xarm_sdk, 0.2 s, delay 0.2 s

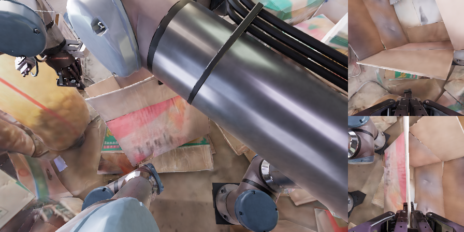R 371 53 584, -7 2 -100, 91 42 -6, 5. L 384 352 529, -9 10 -99, -100 -3 9, 0. Camera 75 0 941, 43 2 -90, 2 -100 -2
right.set_servo_cartesian([370.6, 52.5, 583.8, -176.6, -2.7, 114.6])
right.set_gripper_position(52)
left.set_servo_cartesian([383.7, 352.2, 529.3, 175.1, 6.1, -88.6])
left.set_gripper_position(3)

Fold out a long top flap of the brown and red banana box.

right.set_servo_cartesian([377.9, 97.2, 597.8, -173.0, 0.4, 110.1])
right.set_gripper_position(0)
left.set_servo_cartesian([432.4, 437.7, 503.8, 177.4, 3.6, -88.4])
left.set_gripper_position(1)
